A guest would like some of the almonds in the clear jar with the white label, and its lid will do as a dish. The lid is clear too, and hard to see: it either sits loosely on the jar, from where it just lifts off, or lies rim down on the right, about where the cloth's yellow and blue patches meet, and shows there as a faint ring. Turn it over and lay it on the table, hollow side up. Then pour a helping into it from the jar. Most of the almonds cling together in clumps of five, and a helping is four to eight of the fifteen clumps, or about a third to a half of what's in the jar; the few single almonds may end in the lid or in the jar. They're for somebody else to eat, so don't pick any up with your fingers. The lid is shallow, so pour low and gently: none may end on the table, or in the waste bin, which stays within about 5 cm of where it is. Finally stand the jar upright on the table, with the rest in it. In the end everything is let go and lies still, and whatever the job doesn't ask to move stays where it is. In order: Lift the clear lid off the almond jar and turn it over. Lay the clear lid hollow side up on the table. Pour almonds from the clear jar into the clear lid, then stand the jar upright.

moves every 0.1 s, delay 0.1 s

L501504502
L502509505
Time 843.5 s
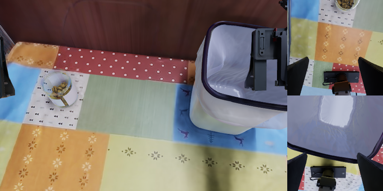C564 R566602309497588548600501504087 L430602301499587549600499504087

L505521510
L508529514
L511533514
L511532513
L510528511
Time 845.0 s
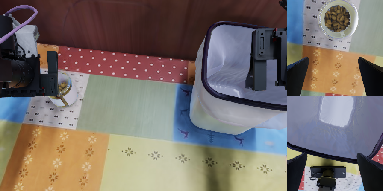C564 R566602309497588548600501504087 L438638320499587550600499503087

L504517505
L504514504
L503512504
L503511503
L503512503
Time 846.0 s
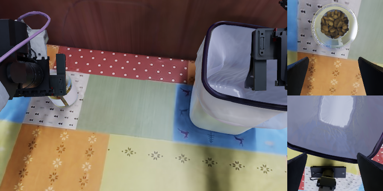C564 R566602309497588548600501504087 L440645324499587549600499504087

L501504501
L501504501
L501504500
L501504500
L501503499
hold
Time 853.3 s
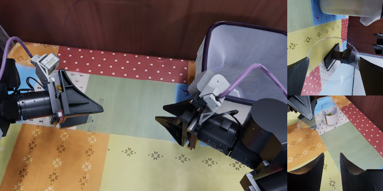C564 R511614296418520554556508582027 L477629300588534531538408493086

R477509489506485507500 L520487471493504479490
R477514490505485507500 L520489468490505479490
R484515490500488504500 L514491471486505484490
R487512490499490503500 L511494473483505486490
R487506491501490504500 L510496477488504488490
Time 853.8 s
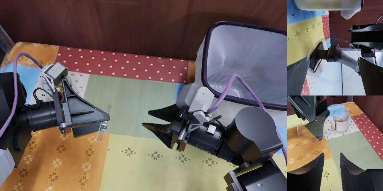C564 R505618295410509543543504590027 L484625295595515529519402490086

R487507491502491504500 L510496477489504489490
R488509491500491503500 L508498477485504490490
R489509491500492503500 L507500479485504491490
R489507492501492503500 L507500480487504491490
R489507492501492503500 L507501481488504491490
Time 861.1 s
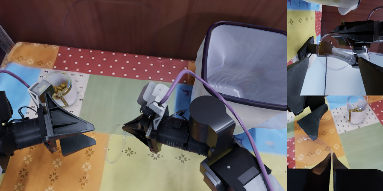C564 R492628293409526533538515591002 L476627288593514534514401502087

R504513504491512484499 L472516518526490527500
R503516505490513483499 L472513517523489527500
R503519504488513482499 L471511517520488526500
R504519503488513483499 L471513518517488524500
R504519503488514484499 L471516518514487523500
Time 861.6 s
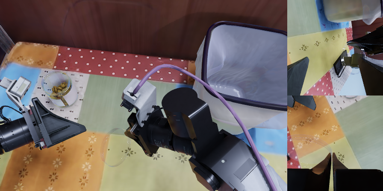C564 R493634292423553536552519583002 L466632294581528552545414476087

R504520501487514483499 L471519517512486522500
R504522501486514483499 L472521516511486521500
R504524501487514483499 L471522516510485520500
R503526500487513484499 L471522515509485520500
R503528498486513484499 L470521515508484520500
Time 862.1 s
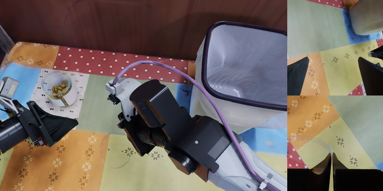C564 R495642291445577532568519571002 L456637301563534570570437467087

R504529497486513483499 L469520516509484520500
R504530497486513483499 L468522517509484519500
R503529497487513483499 L468523517509483519500
R503531497487513483499 L469526519508483519500
R503532496487512483499 L469526520508483519500
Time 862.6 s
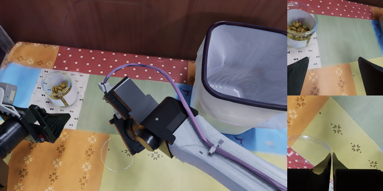C564 R496654289471594519582514556002 L445644309539531587590467471087

R504535495486512483499 L470529522507483518500
R504537494487512483499 L471533521506483517500
R503527495491509488499 L478528513501486512500
R503525495493507489499 L479526510500487510500
R503523495494506490499 L480519511502489510500
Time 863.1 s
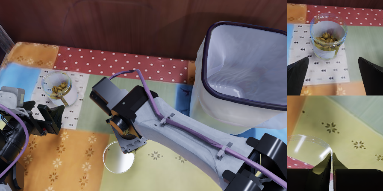C564 R497665289490599505590507543002 L437650317521523595598490481087

R503524495494505491499 L483520509501490508500
R505523493495504492499 L487520505498491506500
R504519495497503494499 L489515503498493504500
R504517496498502495499 L490511502499494503500
R504516495498501495499 L492510501499495503500
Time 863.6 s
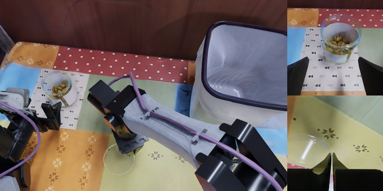C564 R497671288497600500592503539002 L434654320513520597599498487087

R504516496499501496499 L493510500498495501500
R503516496499501496499 L495509500497496501500
R505517495499501496499 L496508499497496500500
R506517494499500496499 L496508499497497500500
R507516494499500496499 L496507499498497500500
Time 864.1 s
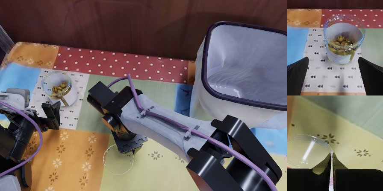C564 R496674289497600499592503538002 L433654321511520597599500489087

R509515492498500495499 L497507499498497500500
R510515491498500494499 L498505499
R510514491498500494499
R510513491498500495499
R509512491498500495499
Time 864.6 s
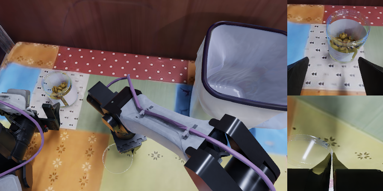C564 R496674289497600500592503538002 L432656320508522597600500492087

R509512491498500495499
R509511491498500495499
R507508494499500497499
R504504497
hold
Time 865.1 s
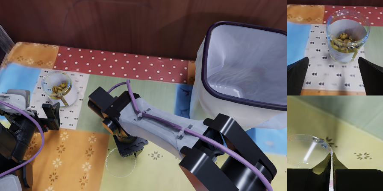C564 R498677287501600498592500539002 L432656320508522597600500492087

hold
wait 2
R499499500500500500527
R499499500500500500527
R499499500500500500519
hold
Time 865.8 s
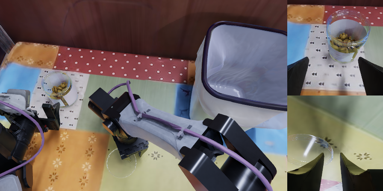C564 R498678287501600498592499539028 L432656320508522597600501492087

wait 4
R500498501
R500498501
R499494502
R499491502
R499481503 L502501501
R498471505 L503502502
R504461510502498503500 L508506504
R509455514504496505500 L511511505
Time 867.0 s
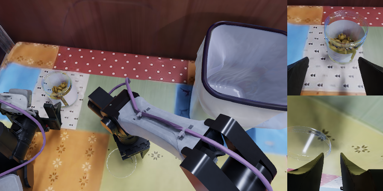C564 R500674285505600495592497539029 L433657321509521597600501490087

R508460515504496506500 L509511504
R514466522504496505500 L506512505498498499500
R521471526503496504500 L506510509
R523473528503496503500 L506510510
R522476532503497504500 L503508514
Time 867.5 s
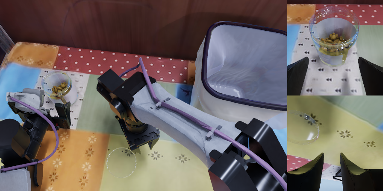C564 R506663290504600495592498540029 L439661323511522597599500489087

R519479534504498504500 L499502517
R518484531503499504500 L497498520502497500500
R514489525502499503500 L497495524503498500500
R511493520501499502500 L498496525503498500500
R507496514 L498495521503498500500
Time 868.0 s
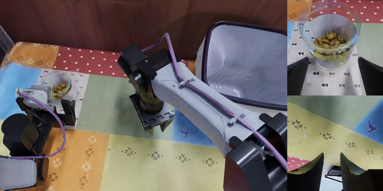C564 R513657301501600498593500538029 L440666327510524596599500490087

R504498509 L498494520503499500500
R502498506 L497493519503499500500
R502498505 L498493520503499500500
R502498505 L498492516503499501500
R502498505 L498492515503499501500
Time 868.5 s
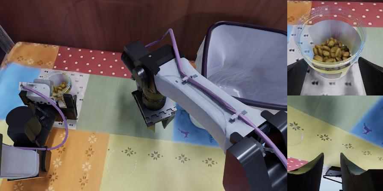C564 R514657303501600498592500538029 L440667332510524596600500490087

R501498504 L499492516
L499493517
L499493515
L499493514
L498493512
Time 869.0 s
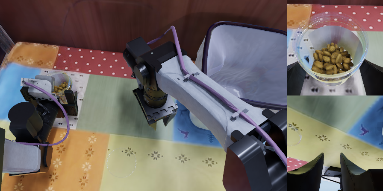C564 R515657304501600499592500539029 L441667335509523597600500490087

L498494510
L498495509
L498495508
L498495508
L498495508
L498496507
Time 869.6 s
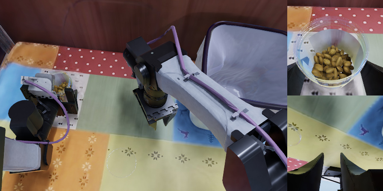C564 R515657304501600499592500539029 L441666336509523597600500490087

L499498504
L499499502
hold
hold
hold
L500500500500500500485
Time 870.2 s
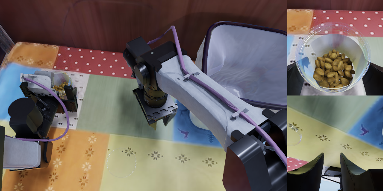C564 R515657304500600498592500539029 L440665337509522597600501491087

L500500500500500500485
L500500500500500500490
L500500500500500500490
L500500500500500500490
hold
L500499500
L501495498499501501490
L502491497
L505485491498505505490
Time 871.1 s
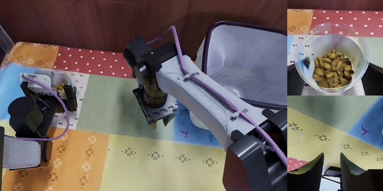C564 R515657304500600498592500539029 L440665338509524597600500491084

L509480487498509509490
L513477483498514513490
L518475481499518516490
L521475480501522518490
L522474481502523520490
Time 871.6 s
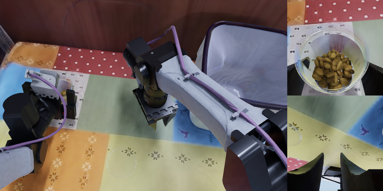C564 R515657304500600498592500539029 L443664330515539591598508480084

L521476482502524520490
L521475484503524520490
L520474487504524520490
L520474488504524519490
L519476488504524519490
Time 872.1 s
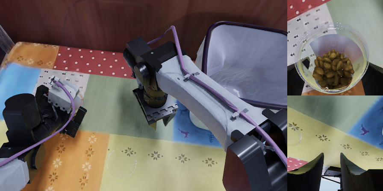C564 R515657304500600498592500539029 L450663318528555578585523453084

L518478488504524518490
L518481487504524518490
L518482488504524518490
L518483488503523518490
L515484489503522518490
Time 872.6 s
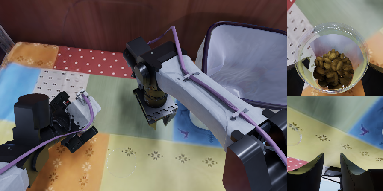C564 R515657304500600498592500539029 L459663307537572560558533425084

L514485489503521518490
L513486488503520517490
L514487488503520517490
L513488488502520517490
L513490488502520517490
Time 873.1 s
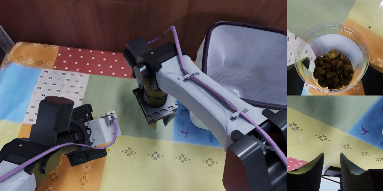C564 R515657304500600498592500539029 L465663298534583543529535411084

L513493488501519516490
L508494495502513511490
L507496496501511510490
L508496495501511510490
L509497493500512510490
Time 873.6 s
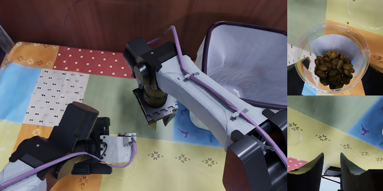C564 R515657304500600498592500539029 L469663291526591533503533406084

L506496498501508507490
L505495500502506505490
L505495499501506505490
L506496497501507505490
L506497498501507505490
